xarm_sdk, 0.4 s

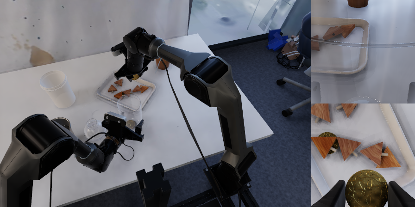R 442 -101 138, 28 3 -96, 30 -95 6, 38. L 300 -44 53, 71 -61 -34, -65 -76 0, 82. Camera -119 -6 718, 56 -19 -81, -31 -95 0
right.set_servo_cartesian([442.2, -100.9, 137.9, 176.6, -16.1, 18.4])
right.set_gripper_position(322)
left.set_servo_cartesian([300.3, -44.4, 52.6, -179.3, -70.4, -41.5])
left.set_gripper_position(695)

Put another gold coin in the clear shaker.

right.set_servo_cartesian([371.7, -70.6, 208.0, 178.7, -20.4, 33.4])
right.set_gripper_position(225)
left.set_servo_cartesian([300.3, -44.4, 52.6, -179.3, -70.5, -41.5])
left.set_gripper_position(614)
